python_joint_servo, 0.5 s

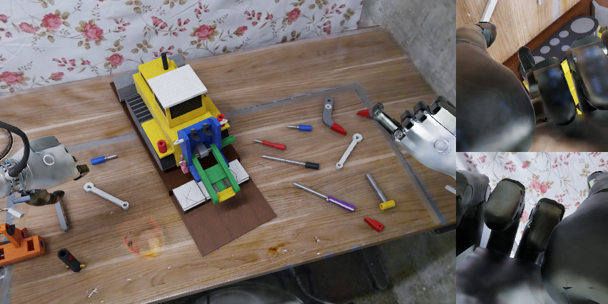R joints -103 -19 48 -147 -93 27 -26, 402 -305 364, 84 18 -52, -34 -58 -74, 35, tips 50 -131 244, 52 -177 243, 48 -134 149, 70 -130 139, 78 -143 115. L joints 39 67 9 -97 61 -59 -9, 532 294 200, 33 5 -94, 61 -77 17, 29, tips -26 137 239, -26 174 239, -7 147 143, 14 148 139, 24 161 123. Camera 64 92 893, 54 -16 -83, -29 -96 0
right.servo_j([-1.797, -0.332, 0.836, -2.573, -1.618, 0.469, -0.459])
right.gripper.move(0.035)
right.move_thumb(0.050, -0.131, 0.244)
right.move_index(0.052, -0.177, 0.243)
right.move_middle(0.048, -0.134, 0.149)
right.move_ring(0.070, -0.130, 0.139)
right.move_little(0.078, -0.143, 0.115)
left.servo_j([0.679, 1.171, 0.163, -1.688, 1.066, -1.021, -0.154])
left.gripper.move(0.029)
left.move_thumb(-0.026, 0.137, 0.239)
left.move_index(-0.026, 0.174, 0.239)
left.move_middle(-0.007, 0.147, 0.143)
left.move_ring(0.014, 0.148, 0.139)
left.move_little(0.024, 0.161, 0.123)

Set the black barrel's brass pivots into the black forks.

right.gripper.move(0.037)
right.move_thumb(0.050, -0.132, 0.244)
left.servo_j([0.674, 1.160, 0.181, -1.621, 0.846, -0.974, -0.314])
left.gripper.move(0.032)
left.move_thumb(-0.025, 0.138, 0.239)
left.move_index(-0.026, 0.174, 0.238)
